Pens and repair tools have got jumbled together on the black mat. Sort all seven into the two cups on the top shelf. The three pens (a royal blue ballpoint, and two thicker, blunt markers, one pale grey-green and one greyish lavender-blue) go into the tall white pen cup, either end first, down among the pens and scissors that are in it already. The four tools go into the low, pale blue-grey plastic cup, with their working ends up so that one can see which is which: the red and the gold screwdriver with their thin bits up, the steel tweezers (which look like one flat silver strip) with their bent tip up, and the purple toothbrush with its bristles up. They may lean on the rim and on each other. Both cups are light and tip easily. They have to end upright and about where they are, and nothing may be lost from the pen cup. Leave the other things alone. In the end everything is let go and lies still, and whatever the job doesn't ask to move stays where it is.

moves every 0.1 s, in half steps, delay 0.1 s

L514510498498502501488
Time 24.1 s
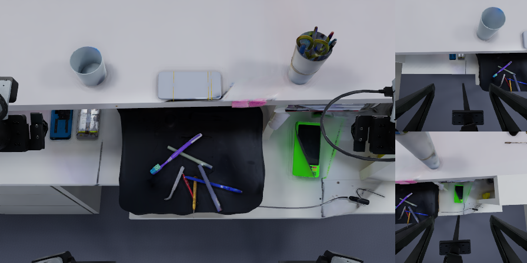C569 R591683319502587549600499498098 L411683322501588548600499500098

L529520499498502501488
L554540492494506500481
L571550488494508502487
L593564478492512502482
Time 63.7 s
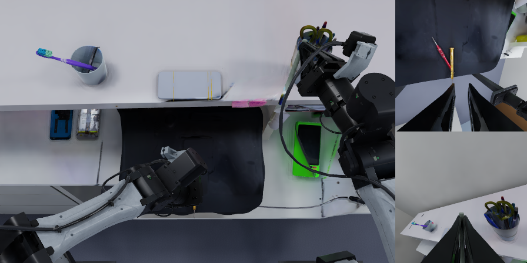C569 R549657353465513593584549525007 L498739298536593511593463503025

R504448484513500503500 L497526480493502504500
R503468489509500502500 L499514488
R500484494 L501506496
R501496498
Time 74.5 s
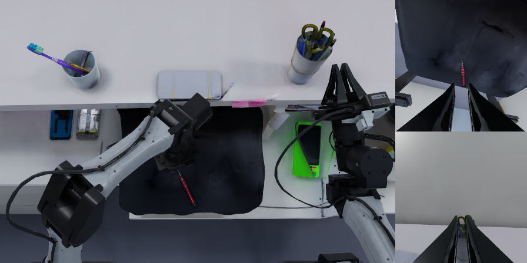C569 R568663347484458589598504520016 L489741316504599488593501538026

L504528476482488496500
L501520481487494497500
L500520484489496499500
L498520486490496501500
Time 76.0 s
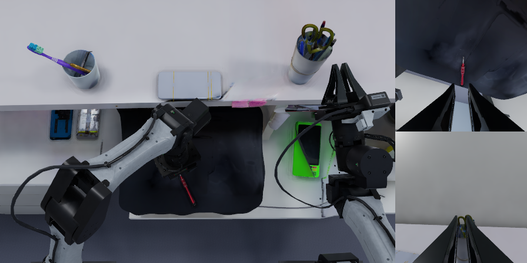C569 R568663347484458589598504520016 L490745312508598480589502545026

L504546493500512500500
L505558488498516501500
L505556486498516501500
L503548487498512501500
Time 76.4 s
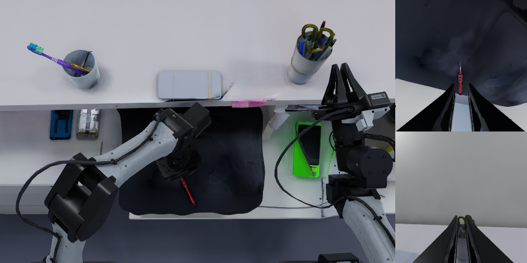C569 R568663347484458589598504520016 L491753313508598481590501544026

L502534491498508501500
L502526491498508501500
L504514491500508500500
L504506491500508500500
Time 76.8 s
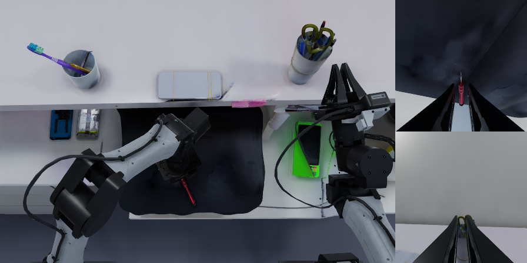C569 R568663347484458589598504520016 L490759313507598480591502542026

L504500493500506500500
L504500493500506500500
L504500493500506500500
L504500493500506500500
L502500493500506500480
L501500496500504500480
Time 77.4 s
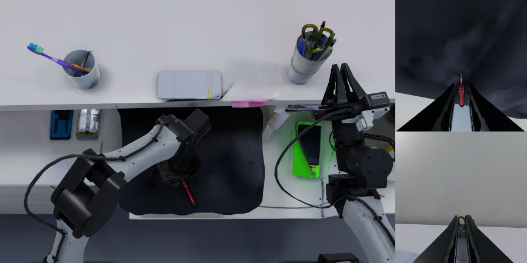C569 R568663347484458589598504520016 L491760312507598480591502541020

L499500498500504500492
hold
hold
hold
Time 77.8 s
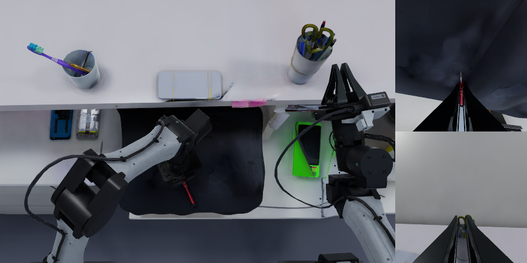C569 R568663347484458589598504520016 L491760312507598480592501539008

hold
hold
L505460505503498495500
L512420513508498492500
L506386521515500494500
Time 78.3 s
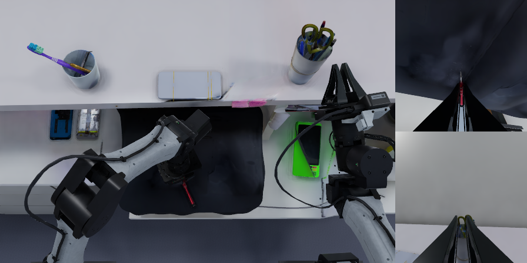C569 R568663347484458589598504520016 L490759311506597478592503539008

L503356536525502491500
L466336559546512500500
L427332575563518510500
L404354575569530525500
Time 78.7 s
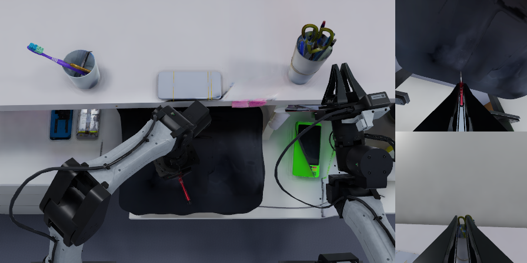C569 R568663347484458589598504520016 L487743312503599485593503536008

L391374574569536536500
L387372583571538541500
L379360592573536543500
L373346599572534545500
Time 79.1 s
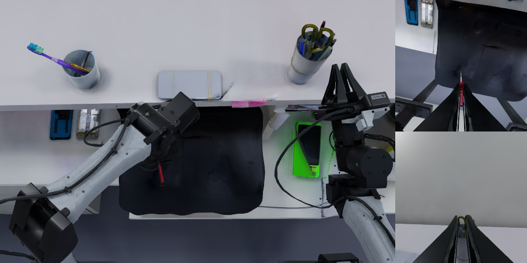C569 R568663347484458589598504520016 L474725322490598517598507519008

L371338600570532546500
L376336603567530549500
L377332600563528552500
L380326595562526556500
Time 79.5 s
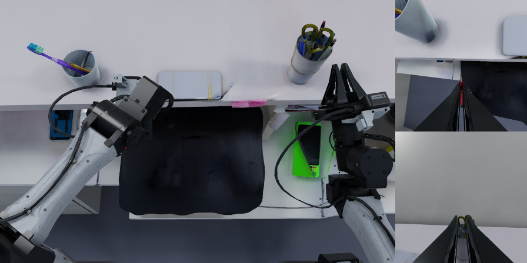C569 R568663347484458589598504520016 L457706338478584549598521507008

L381320589560524557500
L386332571552518557500
L395352556541514555500
L420390535529510546500
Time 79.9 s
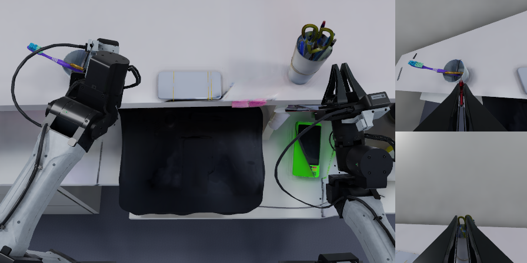C569 R568663347484458589598504520016 L442684356471558576592539506008

L440420522520508536500
L460444504512504524500
L469458492508502514500
L476464486508498506500
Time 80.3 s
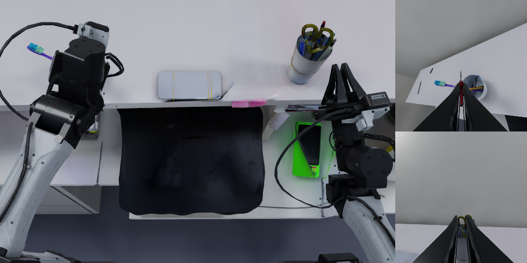C569 R568663347484458589598504520016 L435676362467546582584553504008

L478464485509496502500
L480462487510496499500
L478462487510496499500
L482466488510496497500
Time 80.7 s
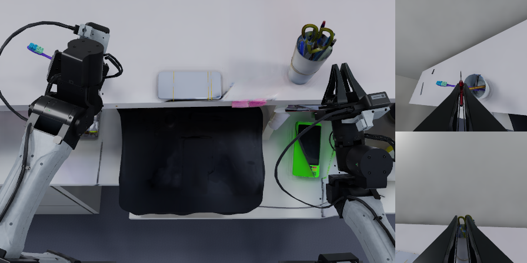C569 R568663347484458589598504520016 L434675362467545583583556503008

L488478493506496498500
L496492499
hold
hold
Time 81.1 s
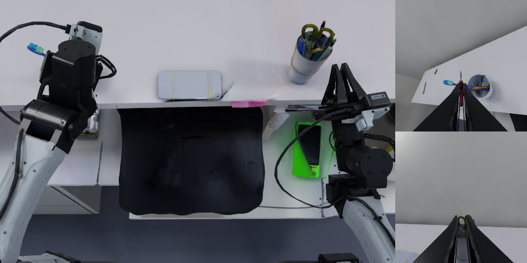C569 R568663347484458589598504520016 L432672360466543584583555506008

hold
hold
hold
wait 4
L501502502
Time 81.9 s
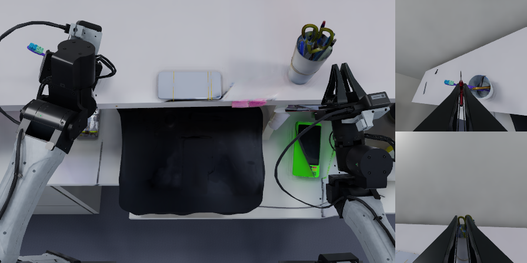C569 R568663347484458589598504520016 L432671360466542584583555506008

L501504502
hold
hold
hold
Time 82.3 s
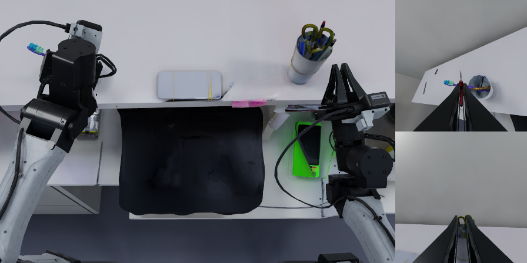C569 R568663347484458589598504520016 L432671361465543584583555506008

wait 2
L502488514509498487500
L504476530518496473500
L512486544525496462500
L520502553528502456500
L518524561524502458500
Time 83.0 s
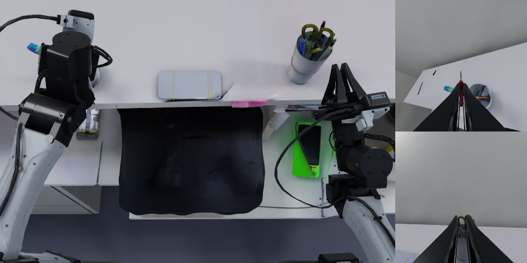C569 R568663347484458589598504520016 L432667366467537587589543516008

L510548570518502464500
L504570548510502477500
L500580523504504484500
L498586499498506492500
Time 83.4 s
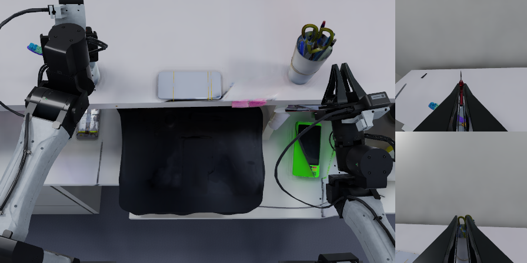C569 R568663347484458589598504520016 L432669376470528591594524524008

L495586487497506497500
L497580482498506499500
L498576478496508499500
L501586481488508503500
